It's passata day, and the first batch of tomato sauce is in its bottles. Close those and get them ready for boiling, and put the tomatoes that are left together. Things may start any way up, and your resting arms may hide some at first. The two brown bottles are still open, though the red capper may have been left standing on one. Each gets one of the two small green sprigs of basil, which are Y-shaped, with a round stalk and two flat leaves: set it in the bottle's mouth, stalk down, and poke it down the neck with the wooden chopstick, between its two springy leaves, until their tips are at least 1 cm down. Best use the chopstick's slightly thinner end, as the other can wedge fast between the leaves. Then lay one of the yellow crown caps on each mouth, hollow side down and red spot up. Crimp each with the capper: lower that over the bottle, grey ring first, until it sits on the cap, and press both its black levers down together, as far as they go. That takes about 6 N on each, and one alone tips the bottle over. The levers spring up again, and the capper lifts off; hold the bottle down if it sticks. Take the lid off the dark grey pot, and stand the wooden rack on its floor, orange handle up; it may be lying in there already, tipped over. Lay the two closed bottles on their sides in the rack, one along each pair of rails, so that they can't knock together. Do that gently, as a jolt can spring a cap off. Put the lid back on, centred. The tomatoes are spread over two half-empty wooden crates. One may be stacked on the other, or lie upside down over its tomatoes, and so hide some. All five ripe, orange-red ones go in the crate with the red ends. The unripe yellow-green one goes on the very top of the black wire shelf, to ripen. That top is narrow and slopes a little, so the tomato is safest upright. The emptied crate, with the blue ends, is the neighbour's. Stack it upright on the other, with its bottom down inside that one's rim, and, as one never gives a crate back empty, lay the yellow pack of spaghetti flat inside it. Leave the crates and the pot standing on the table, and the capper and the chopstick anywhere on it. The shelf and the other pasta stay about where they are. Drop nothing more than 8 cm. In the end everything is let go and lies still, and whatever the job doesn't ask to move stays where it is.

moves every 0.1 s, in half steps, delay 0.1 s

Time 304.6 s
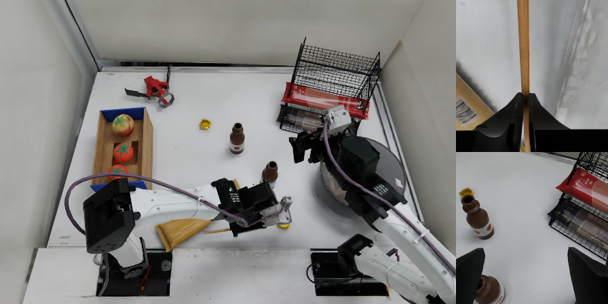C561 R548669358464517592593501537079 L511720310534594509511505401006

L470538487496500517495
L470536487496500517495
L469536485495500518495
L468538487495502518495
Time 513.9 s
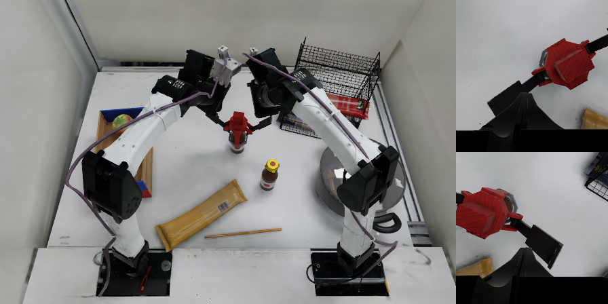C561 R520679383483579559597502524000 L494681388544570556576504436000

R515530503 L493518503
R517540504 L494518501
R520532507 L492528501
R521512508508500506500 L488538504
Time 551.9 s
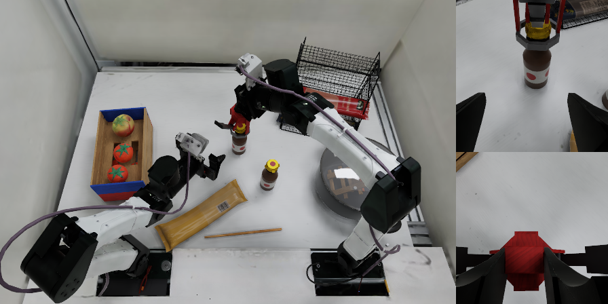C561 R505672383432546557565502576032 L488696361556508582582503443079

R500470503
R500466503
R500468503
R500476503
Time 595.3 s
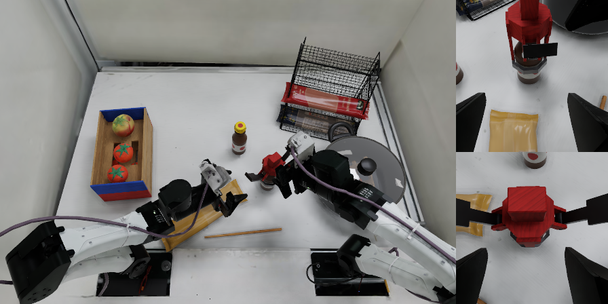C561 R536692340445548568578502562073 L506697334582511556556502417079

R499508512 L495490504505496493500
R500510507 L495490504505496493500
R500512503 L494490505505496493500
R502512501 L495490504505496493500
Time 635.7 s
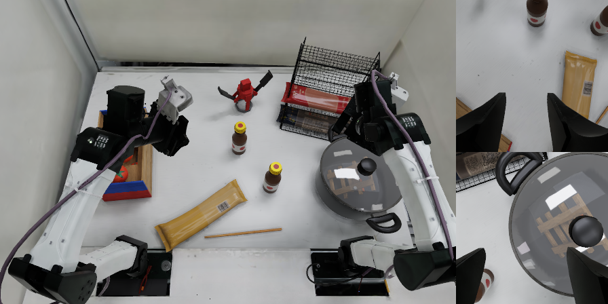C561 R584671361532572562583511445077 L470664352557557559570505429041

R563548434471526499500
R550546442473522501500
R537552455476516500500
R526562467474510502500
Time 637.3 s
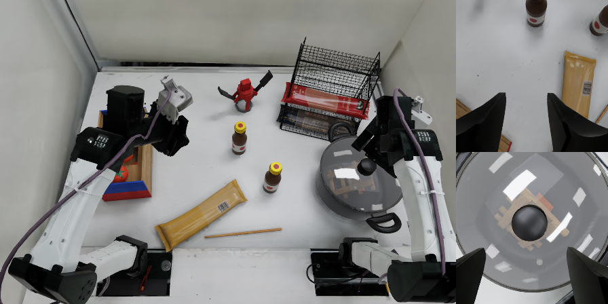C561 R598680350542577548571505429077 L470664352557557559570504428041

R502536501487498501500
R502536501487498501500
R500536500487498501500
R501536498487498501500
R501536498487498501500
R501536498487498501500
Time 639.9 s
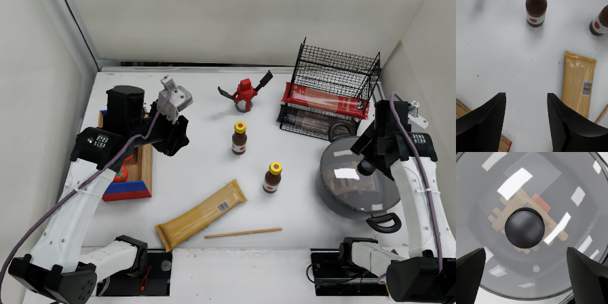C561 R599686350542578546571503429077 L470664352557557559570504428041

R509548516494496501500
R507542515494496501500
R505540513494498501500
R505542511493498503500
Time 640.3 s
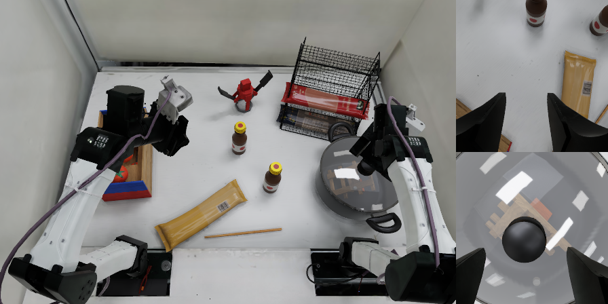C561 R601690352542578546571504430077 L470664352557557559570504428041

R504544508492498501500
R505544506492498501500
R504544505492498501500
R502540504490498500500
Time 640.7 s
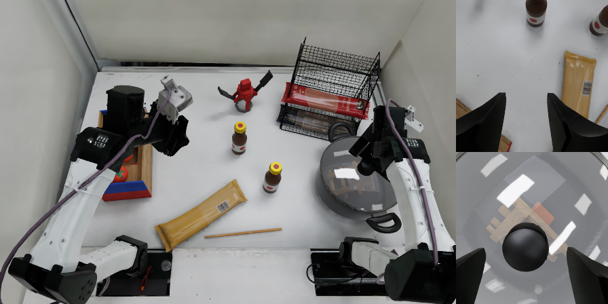C561 R601693353542578547571504430077 L470664352557557559570504428041

R503534502492498501500
R502528501489498502500
R500528500489498502500
R501528498489498502500
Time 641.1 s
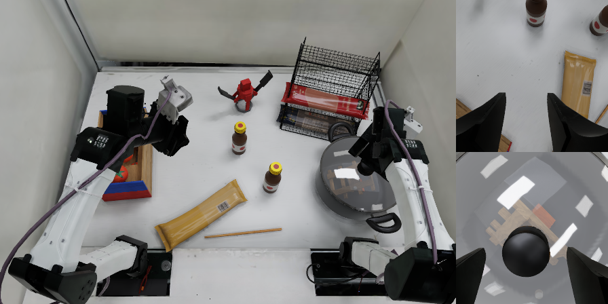C561 R601694354542577547571504430077 L470664352557557559570504428041

R501526498489498502500
R501526498490498503500
R501526498490498503500
R501526498492498501500
R498526499490498500500
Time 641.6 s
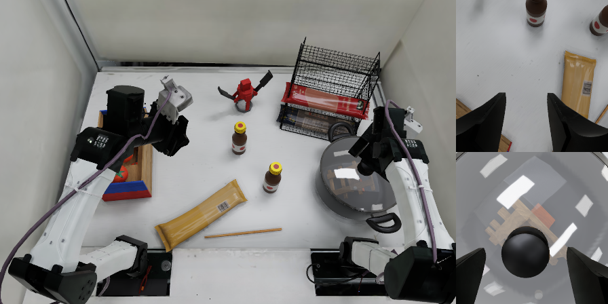C561 R602694354542578547571504430077 L470664352557557559570504428041

R498526499490498500500
R500526497490498500500
R500526497490498500500
R500526497490498500500
R500526497490498500500
R500526497490498500500
R500526497490498500500
R500524497490498500500
R498518499493498500500
R500508500
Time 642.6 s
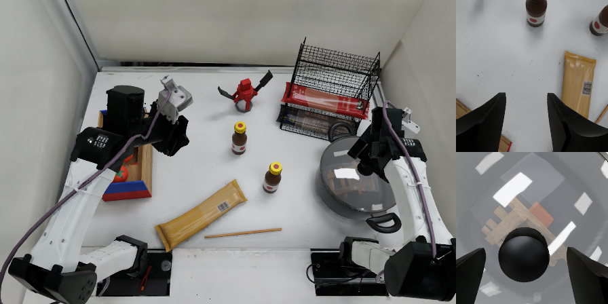C561 R602697353542579544571502430077 L470664352557557559570504428041

hold
hold
R500502500499500502460
R498502499499500502460
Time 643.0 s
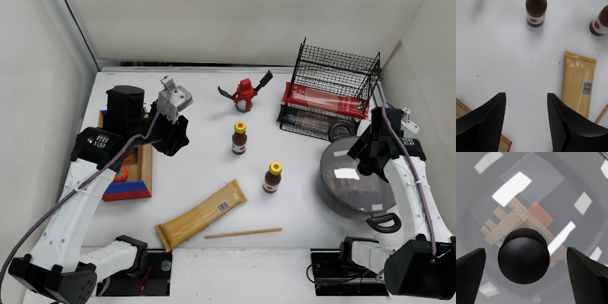C561 R602697354542579544571502430072 L470664352557557559570504428041

R498502499499500502460
R498502499499500502460
R500502500499500502460
R500502500499500502460
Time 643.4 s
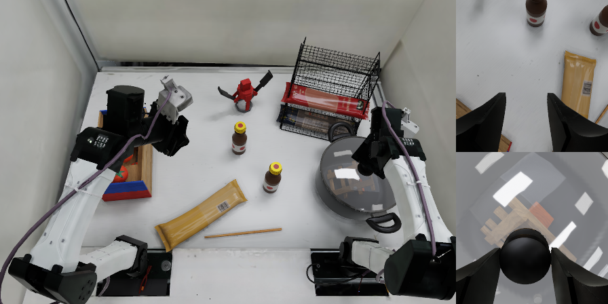C561 R602697354541579544572502430047 L470664352557557559570504428041

R498502499
R498500499
R498496499
R500494500
R498492499
R498488499
R500484500
R501482498
R500478500
R498476499
R500474497
R500472497
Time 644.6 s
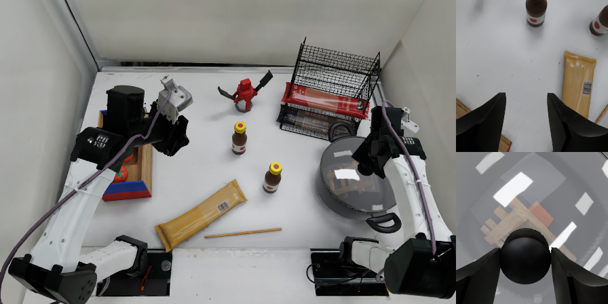C561 R602697354541580544572501430047 L470664352557557559570504428041

R500466497
R500462500
R502450501
R502440504
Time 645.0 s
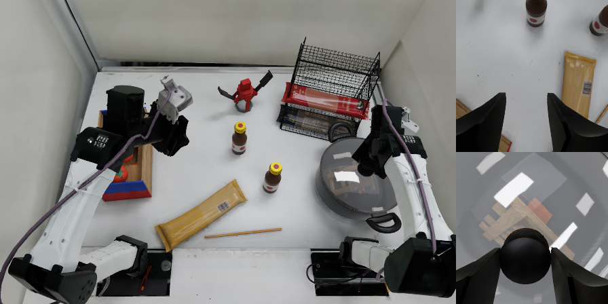C561 R601697353540581542572500430047 L470664352557557559570504428041

R504428505507502497490
R506420509510502497490
R506424512511502498490
R508432510511502498490
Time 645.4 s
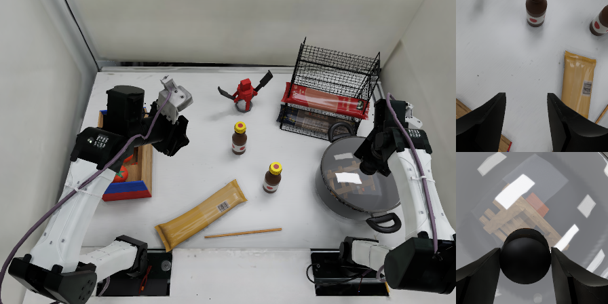C561 R601691352540582540572499431047 L470664352557557559570504428041

R507448507510502497490
R505458506510502497490
R506462509510502497490
R506462512512502496490
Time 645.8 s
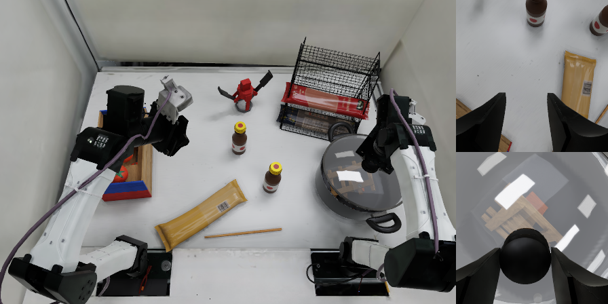C561 R601689352540583540572499431047 L470664352557557559570504428041

R507462515512502496490
R507460515514502498490
R507460515514502498490
R507460515514502498490
R507460515515502496490
R507460515515502496490
R507464515512502496490
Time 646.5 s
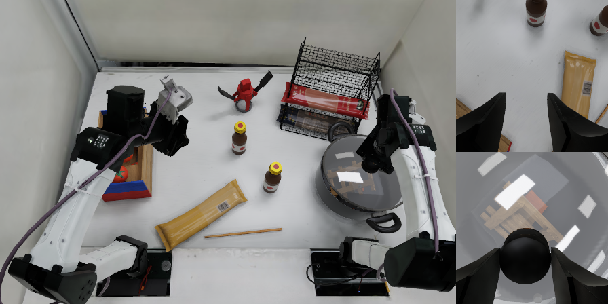C561 R601688352539583540572499431047 L470664352557557559570504428041

R506466512512502496490
R506466512512502496490
R506468512512502496490
R508470510512502496490
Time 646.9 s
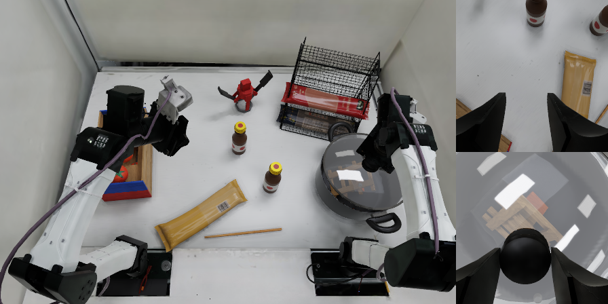C561 R601688352540583540572499431047 L470664352557557559570504428041

R508470510512502496490
R508470510512502496490
R506470512512502496490
R508470510512502496490
R508472510510502497490
R506472509510502497490
R506474509510502497490
R504476508510502497490
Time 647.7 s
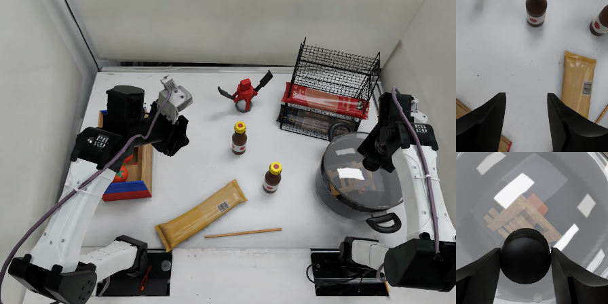C561 R601687353540582541572500431047 L470664352557557559570504428041

R505480506507502497490
R505480506507502497490
R505480506507502497490
R505480506507502497490
R505480506507502497490
R505482506507502497490
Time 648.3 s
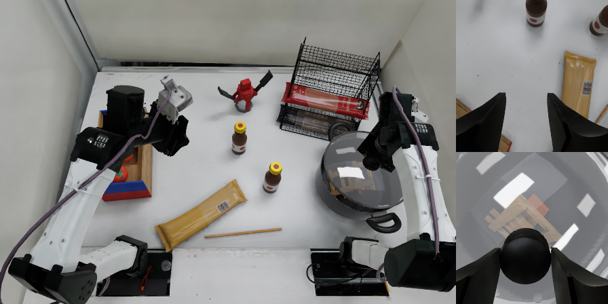C561 R601686353540582542572500431047 L470664352557557559570504428041

R505488503507502497490
R504494501
R503494500
R503494500
R503494500
R503494500
R493492500504496498490
R482490497504490498490
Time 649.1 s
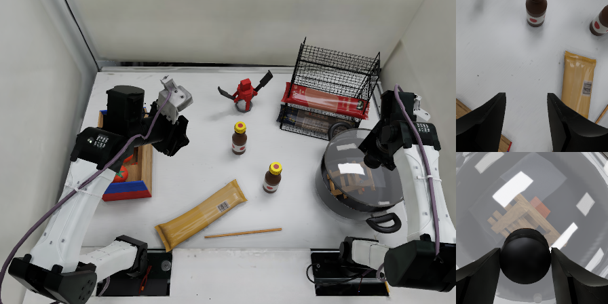C561 R601685353540581543572501430047 L470664352557557559570504428041

R461488492501476498490
R445486488501466498490
R431486483498456499490
R426486480498452499490
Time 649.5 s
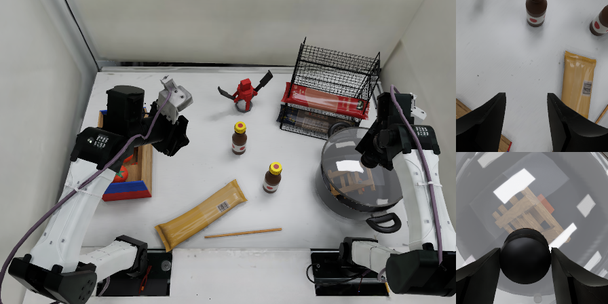C561 R597682352537579548578502437047 L470664352557557559570504428041

R422488479497450500490
R419490480496450502490
R419490480496450502490
R419488483496450502490
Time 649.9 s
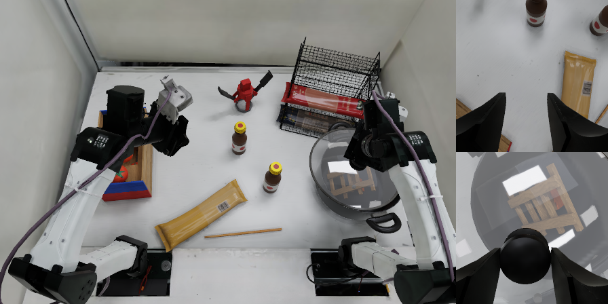C561 R586680349526579556590501457047 L470664352557557559570504428041

R419484483498450503490
R419482483498450503490
R421482481499450504490
R420484478498450503490
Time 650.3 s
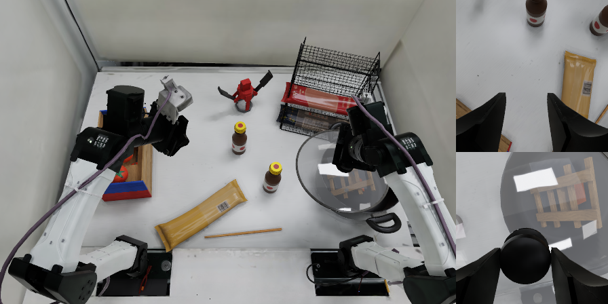C561 R574677345513579559598500479047 L470664352557557559570504428041

R422490472498450503490
R424492466498450503490
R425498460498450503490
R427500454498450503490
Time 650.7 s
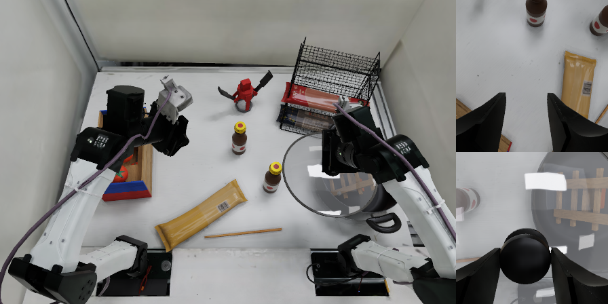C561 R564676341498579561600500503047 L470664352557557559570504428041

R428504452498450503490
R428508452496452502490
R428512452496452502490
R430516451494452501490
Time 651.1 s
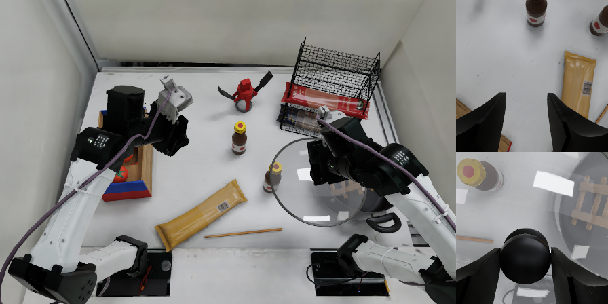C561 R555674334485579560597500523047 L470664352557557559570504428041

R449516464494464501490
R452516467494466501490
R456518469494470501490
R452518467496468499490
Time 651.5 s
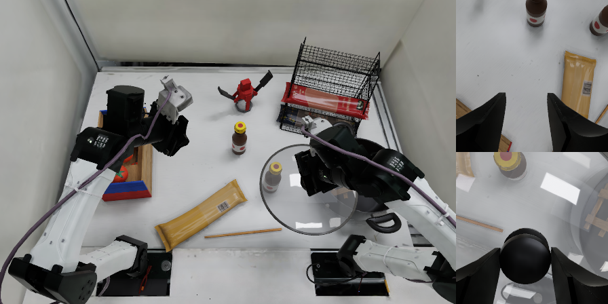C561 R547674327473579556591501542047 L470664352557557559570504428041

R460518474494474501490
R464518478494478501490
R468518483494480501490
R465518480496478499490
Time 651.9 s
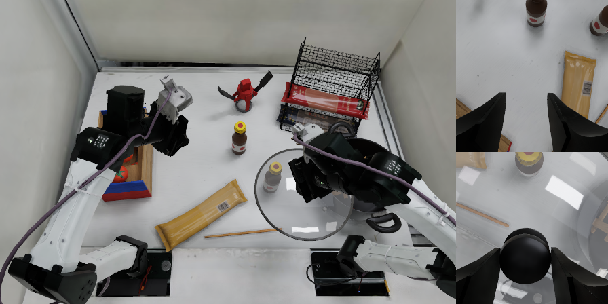C561 R544674324468579553586501551047 L470664352557557559570504428041

R462518481494478501490
R464518482494480501490
R463518484494480501490
R463518484494482501490
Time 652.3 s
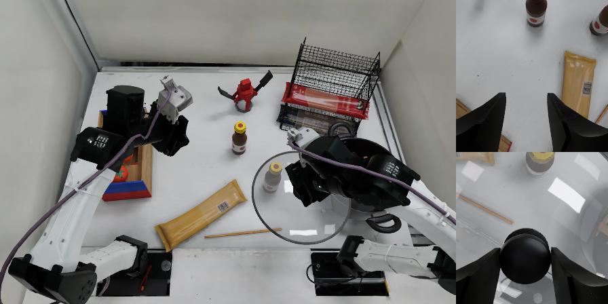C561 R542674321465579550582500557047 L470664352557557559570504428041

R465518488494484501490
R469518493496488502490
R472518495496490502490
R473516496496490502490
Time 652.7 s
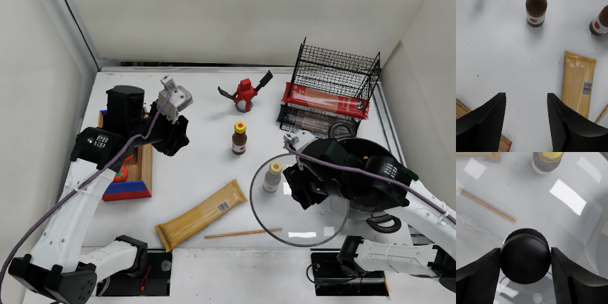C561 R541674320463579548580500560047 L470664352557557559570504428041

R473516496496492502490
R473516496496492502490
R473516496496492502490
R473516496496492502490
R457518482496478502490
R438518466496466502490
R424522452496454502490
R421526445496450502490
R425530440496448502490
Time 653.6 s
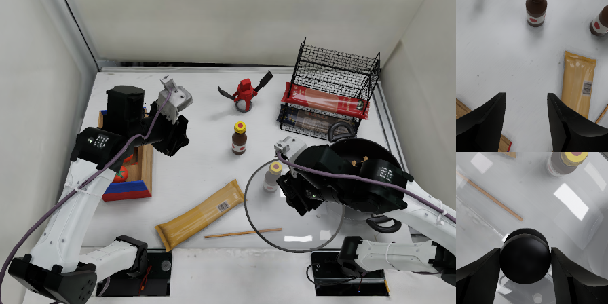C561 R536675315457579543571500571047 L470664352557557559570504428041

R430536439496448502490
R434538434494448501490
R432538433494448501490
R432536430494448501490
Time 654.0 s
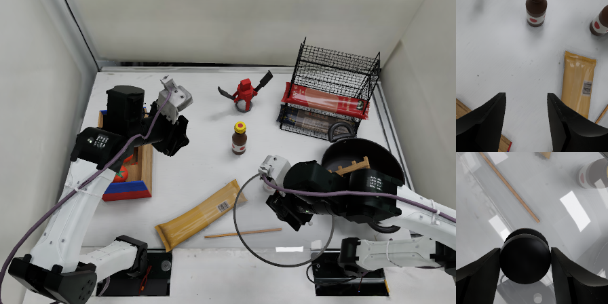C561 R530677306449580532552499585047 L470664352557557559570504428041

R430536429496448502490
R433536429496448502490
R435536425495448504490
R435536425493448503490
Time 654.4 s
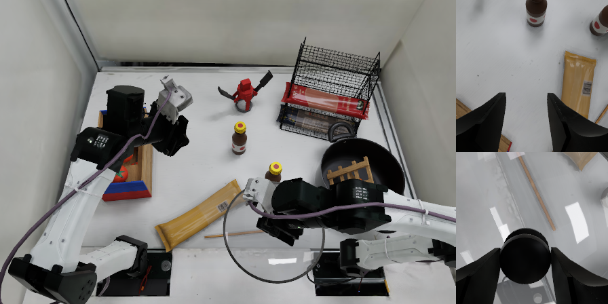C561 R524680297443580520532499595047 L470664352557557559570504428041

R435534423493446503490
R436536421493446503490
R437538419495444504490
R442548418495446504490
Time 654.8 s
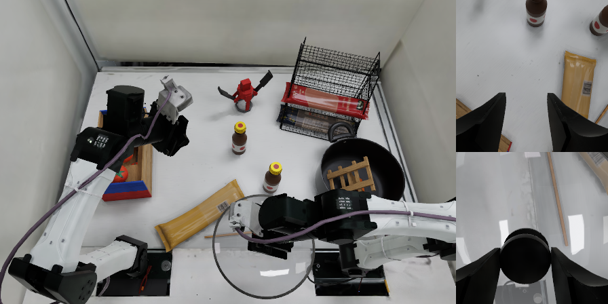C561 R518683288441581506510499600047 L470664352557557559570504428041

R447558419495446504490
R450572421493446503490
R453582421493448503490
R461562436492460504490
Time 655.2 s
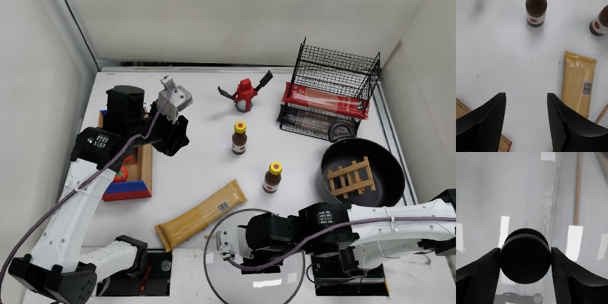C561 R514691279442581494488498599047 L470664352557557559570504428041

R463560435491460506490
R463556435493460507490
R465554439493462507490
R470556438492464504490
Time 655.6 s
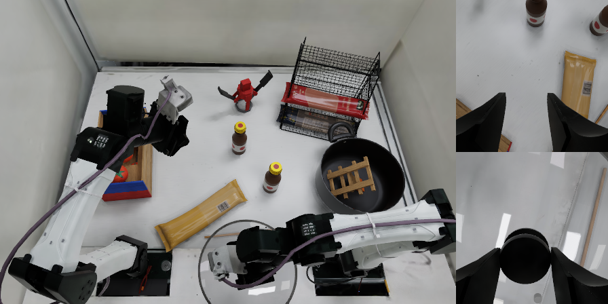C561 R510699274444581486473498596047 L470664352557557559570504428041

R477550442490466503490
R479544446489470505490
R481540447489472505490
R486538451490474503490
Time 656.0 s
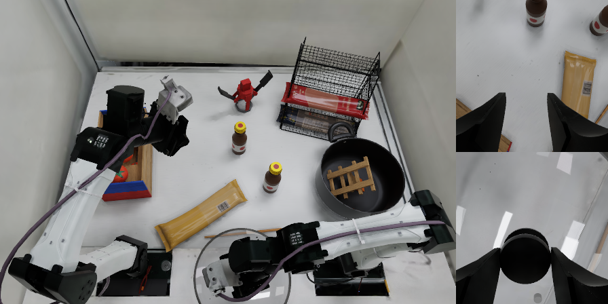C561 R508704270445581480463498593047 L470664352557557559570504428041

R489532456490478503490
R491530457489480502490
R494530459490480500490
R494532457490480500490
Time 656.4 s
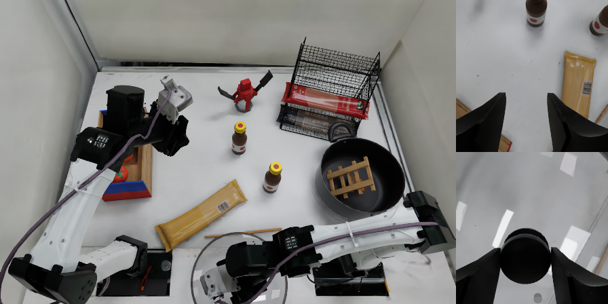C561 R507707268446581478459497591047 L470664352557557559570504428041

R495534458490478500490
R497530459490480500490
R499526463490482500490
R500520466490486500490
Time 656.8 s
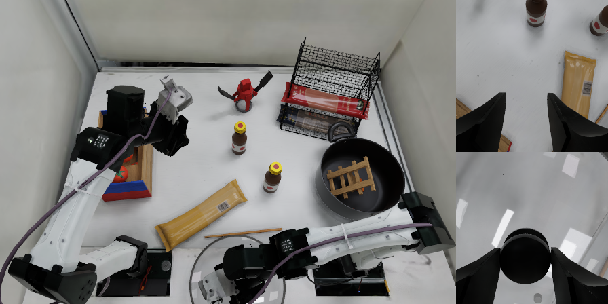C561 R506709267447581476455497589047 L470664352557557559570504428041

R501520467490486500490
R504520466488486499490
R504520466490486498490
R504520466490488498490
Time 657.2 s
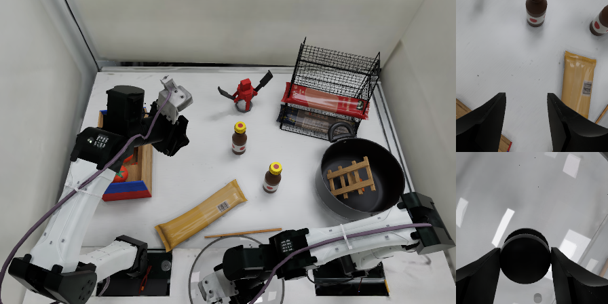C561 R506709266446581475454497589047 L470664352557557559570504428041

R503520468490488498490
R505520469490488498490
R505518469490488498490
R505518469491488499490
R505524469491488499490
R505530469490488498490
R503530471490488498490
R503534471490488498490
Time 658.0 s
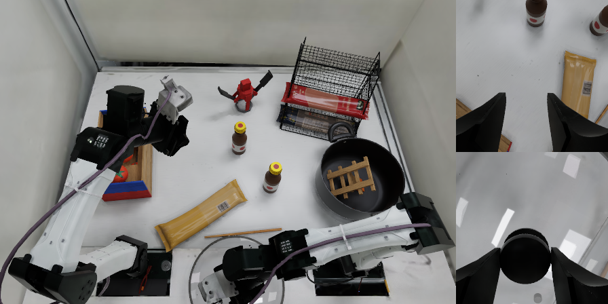C561 R506710266447581475454497589047 L470664352557557559570504428041

R503536471490488500490
R502536472490490500490
R502538472490490500490
R499532473490490500490
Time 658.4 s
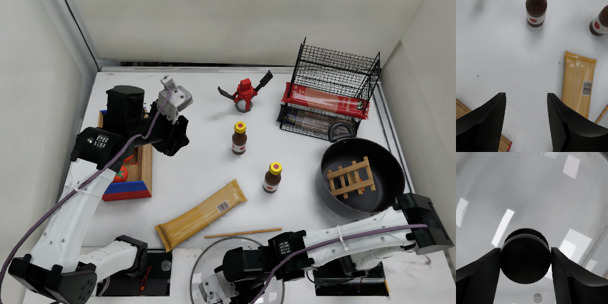C561 R506713266447581475454497589047 L470664352557557559570504428041

R498532472490490500490
R499534473490490500490
R501538474490490500490
R504536473490490500490
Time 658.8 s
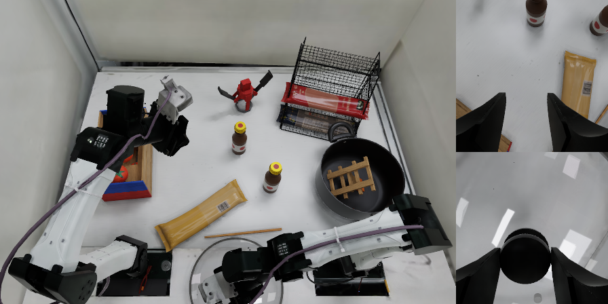C561 R506715266447581475454497589047 L470664352557557559570504428041

R504534473490490500490
R501534474490490500490
R501530474490490500490
R501534474490490500490
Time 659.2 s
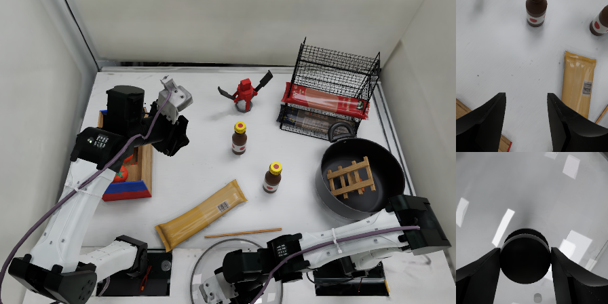C561 R506717266447581475454497589047 L470664352557557559570504428041

R504534473490490500490
R504532473490490500490
R504534473491490499490
R503534475491490499490
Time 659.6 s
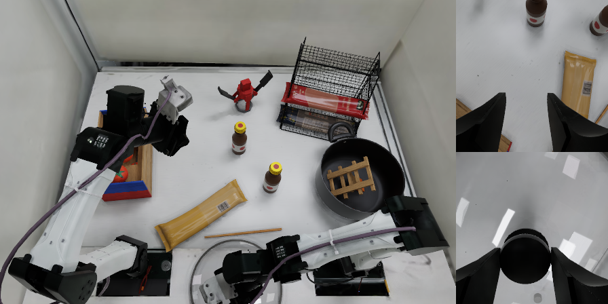C561 R506720266447581475454497589047 L470664352557557559570504428041

R504532473490490500490
R506534475490490500490
R506534475490490500490
R507534476491490499490
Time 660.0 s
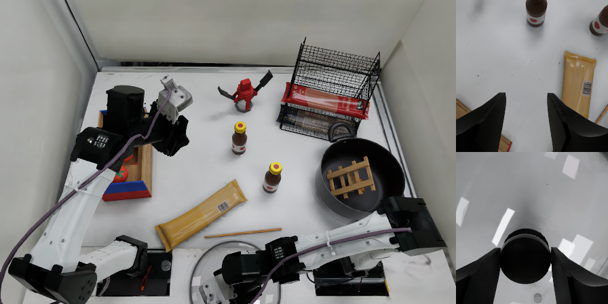C561 R505721266446580474454498589047 L470664352557557559570504428041

R509536480492492497490
R511538481493492495490
R513538482493492495490
R514538483495492494490
